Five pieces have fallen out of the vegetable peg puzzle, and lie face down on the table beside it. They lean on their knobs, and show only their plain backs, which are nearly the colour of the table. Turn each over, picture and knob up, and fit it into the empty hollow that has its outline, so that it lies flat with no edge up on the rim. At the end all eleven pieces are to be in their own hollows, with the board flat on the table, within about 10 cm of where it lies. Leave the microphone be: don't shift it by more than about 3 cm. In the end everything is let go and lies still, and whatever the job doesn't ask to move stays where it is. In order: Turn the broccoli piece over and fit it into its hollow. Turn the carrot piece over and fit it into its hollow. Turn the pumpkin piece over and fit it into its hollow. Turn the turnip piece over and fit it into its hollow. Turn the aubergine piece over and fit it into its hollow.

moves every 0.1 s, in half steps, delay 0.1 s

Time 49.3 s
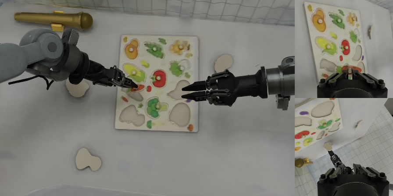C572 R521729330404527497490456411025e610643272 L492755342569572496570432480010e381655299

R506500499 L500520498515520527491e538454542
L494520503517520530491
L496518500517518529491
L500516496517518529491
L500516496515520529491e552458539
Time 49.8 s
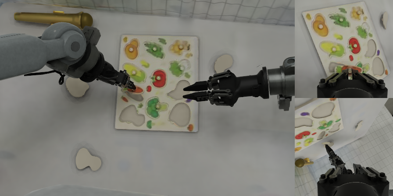C572 R522729330404527498490456411025e610642272 L490761343548588499580456459010e390647307

L502514496515520527491e562450542
L496514502517520529491
L496516498515518529491
L501508494510512517491
L502506496507510513491e548464521
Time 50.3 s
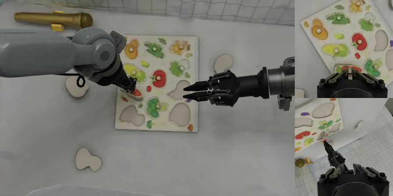C572 R522729330404527498489456411025e610642272 L489765343525597506580482443010e403640315

L496512500510510517491e561458524
L500506502509510513491
L498508498503504506491
L498512498e525484508
L502508498e529478507
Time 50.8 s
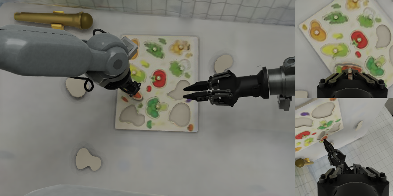C572 R522729329404527498490456411025e610642272 L489767343517598509578492437010e412635318

hold
hold
hold
hold
hold
L500508500500500500509
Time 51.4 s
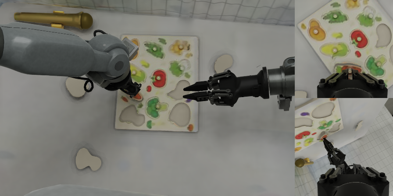C572 R522729329404527498490456411025e610642272 L489767342517598509577493437010e415632319

L500514500
L498518498
L498512498e517494504
L498508498e518488504
L498506502
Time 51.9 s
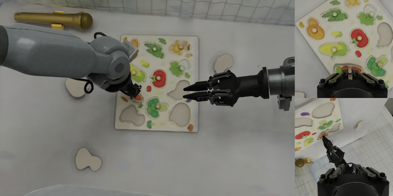C572 R522729329404527498490456411025e610642272 L489770342517598509578492437011e416633320

L498504504
L500502504
L500502502502500500500
L500504502
L500504498506502499500e506494501
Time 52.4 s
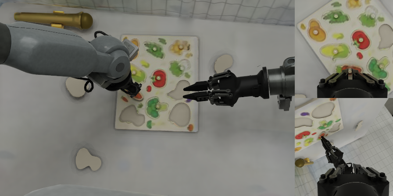C572 R522729329404527498490456411025e610642272 L489770344517598510578493437011e418632320

L498506498510502499500e502496500
L498504496512502499500
L500504496512500499500
L497504494512500499500
L499504494512500499500
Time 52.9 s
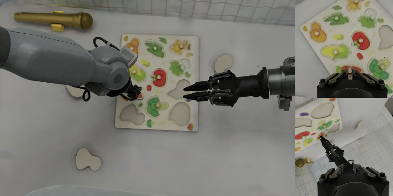C572 R522729329404527498490456411025e610642272 L489771345518596520577498437011e418632320

L499504494e486514497
L499504494e488512497
L500502496
hold
hold
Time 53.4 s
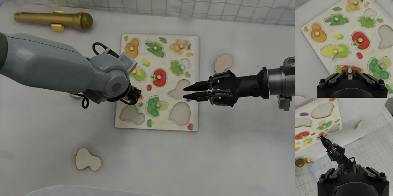C572 R522729329404527498490456411025e610642272 L489771345519595524577501437011e416633319

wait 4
L500500498498500500514
L500498498498500500514
L500492502500500498510
L498488504
L493468507
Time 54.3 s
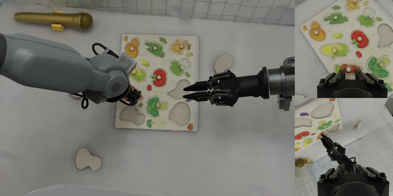C572 R522729329404527498490456411025e610642272 L489771344519595523577500437023e415633319

L487450507
L465440511500502502500e450462487
L449440511496502502500e442458482
L441448514496502502540
L439458514496504504540
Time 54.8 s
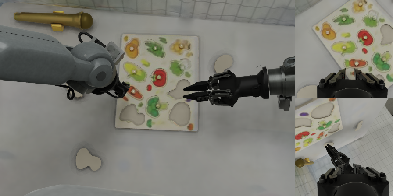C572 R522729329404527498490456411025e610642272 L481760345518596521576500436029e406625317

L437472510495504507540
L439476512493504507536
L443482512493504507525
L443486518495504507513e506456495
L447492515495504507500e520454500
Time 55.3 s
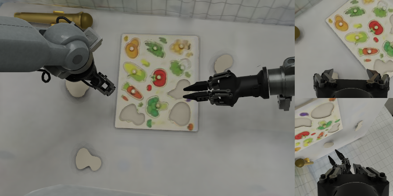C572 R522729329404527498490456411025e610642272 L466754345514598513574499432088e398617313

L449494517495506509500
L453500513493506509500
L457502512493504507500
L463504514495504507500e539472508
L465506513495504507500e553468513
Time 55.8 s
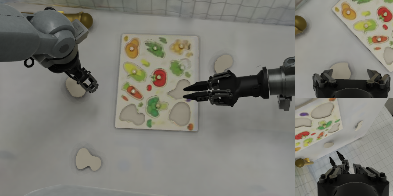C572 R522729329404527498490456411025e610642272 L455754346509599505570498429089e402612313

L467508515495506509500
L467512515495504509500
L479516508495504507500e548496513
L484516506495504507500e558492514
L487508509499502506500
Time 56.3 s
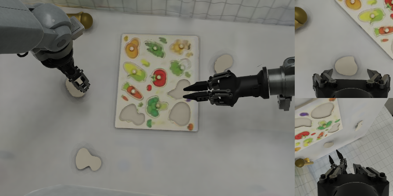C572 R522729329404527498490456411025e610642272 L449758347503600498567497426089e412608316

L491506511498500504500
L492510505e535500507
L495512507498504502500e541500508
L493504507
L497504508
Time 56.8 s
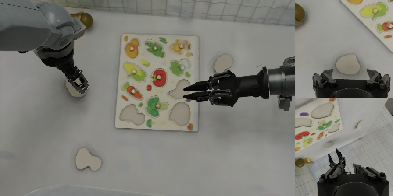C572 R522729329404527498490456411025e610642272 L447760347500600496566497425089e420608318

L499508506500500502500
L498512504
L500506504
L500500504e514498501
L501498508e514496501
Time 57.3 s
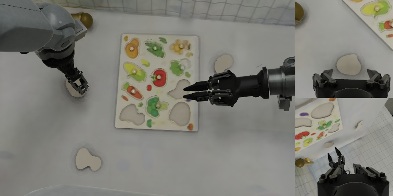C572 R522729329404527498490456411025e610642272 L447762347499600495566497425089e421610318

L499496508
L499496508
L501496506
L501496506
hold
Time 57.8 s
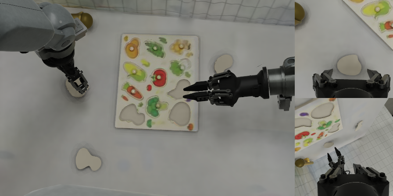C572 R522729329404527498490456411025e610642272 L447762348499600496566497425089e423610318

hold
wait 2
L500514500
L500528498
L499526494
L500522496
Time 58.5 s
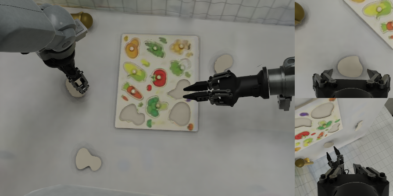C572 R522729329404527498490456411025e610642272 L447765348499600496566497425089e423612319

L500520500
L500520496
L500516496
L500514498
L500514498
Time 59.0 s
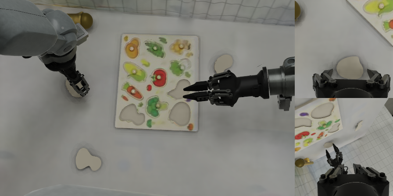C572 R522729329404527498490456411025e610642272 L447769348499600496566497425089e424615320

L500510500
L500512500
L502512498
L502512496
L502506498500500500460
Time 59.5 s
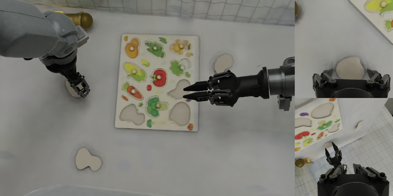C572 R522729329404527498490456411025e610642272 L446771348499600496566497425089e424617320

L500504500500500500460
L502502500500500500460
L502502498500500500460
L502502498500500500460
L502502498498500500460
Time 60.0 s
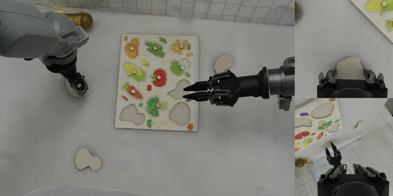C572 R522729329404527498490456411025e610642272 L446772348499600496566498425069e424618320

L502502498
hold
L502502496
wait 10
R490506501498500502500 L506480495500500498490
R480510504496502504500 L511460493499498494490
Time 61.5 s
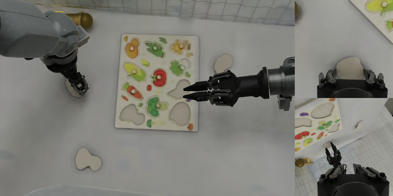C572 R522729329404527498489456411025e610643272 L447771348499600496566497425069e424617320

R474512505496502504500 L528442495497492486490
R472508505497502506500 L540438494494488478490
R478506504499502506500 L536450495494490482490
R478506502497502506500 L539456492494488478490
R476506504495504507500 L553454487491484473490
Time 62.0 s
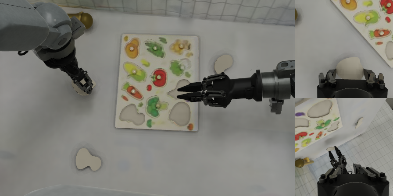C572 R518731330403523500489453413025e608646273 L455760344513599491570485430069e418610318

R480504502497502506500 L538462494494486480490
R480504502497502506500 L542464494496488478490
R478504504495504509500 L555460487493484471490e473488491
R474504503493504511500 L555460487491480467490e469494489
R474504501493504511500 L549464487489482469490
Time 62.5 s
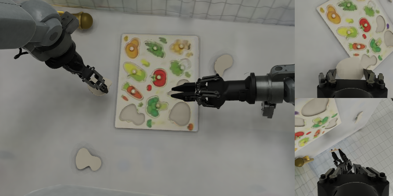C572 R514732331401516503489448415025e607650274 L468751340537592488572463442069e410608315

R476504502495504511500 L545468488489480467490
R478504502495504509500 L549470487491480467490
R478504502495504509500 L543476488489482467490
R478502502497504508500 L543476488489482467490
R478502500497502506500 L536480495491480467490
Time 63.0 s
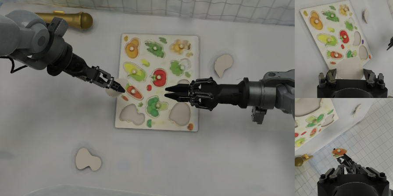C572 R510732331401509507489444418025e605655274 L480744337564576487566437458069e400613313

R480502500 L535478493489480467490
R486500501 L531482491489482467490
R490498503 L530482495491482467490e458556484
R492498503 L526486497489480469490e460560482
R492498501 L526484497489480467490
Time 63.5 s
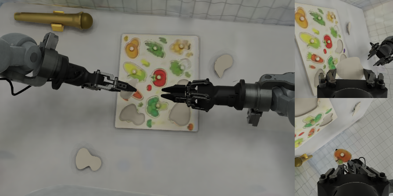C572 R508733331401507508490443419025e604656274 L489739334585553493550417475069e391625310

R492498501 L524486498491480467490
R492498501 L520490498489480469490
R492498501 L518490498489480469490
R494500501 L516490500491482469490
Re501510494 L506496501494488480490e488544485
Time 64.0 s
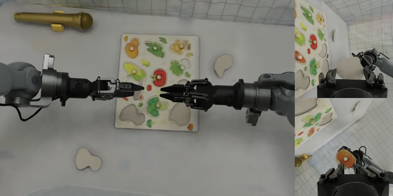C572 R507733331400507507490442419025e604656274 L496735332597525505526404490069e386639306

Re501510492 L504498504494490484490e488540483
R504500502 L507490507494488480490
R508504499 L508494501494488478490
R506502499 L508496503494488480490
R504500502 L510494503494488482490
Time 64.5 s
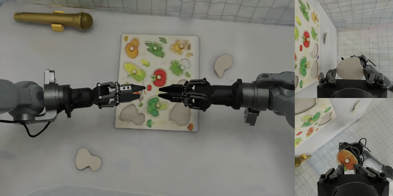C572 R507733331400506507491442419025e604657274 L498734332599508514509400498069e385650303

L508494503496490484490e494540480
L502498504499494492490e492526485
L497498506
L497496508
L499496506
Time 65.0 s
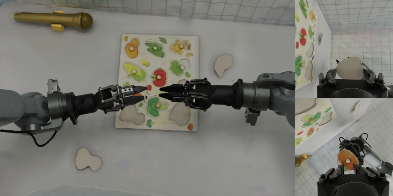C572 R507732331400506507490442419025e604657274 L500734331598501519500400501069e385657301

L499496506
L497496506
L497498506
hold
hold
hold
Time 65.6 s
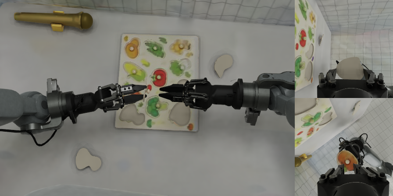C572 R507732331400507507490442419025e604657274 L500733332598501519501400501069e385657301

hold
R486502501500500502500
R476504502
R470504503500500504500
R468498501
R472500501
R474498501
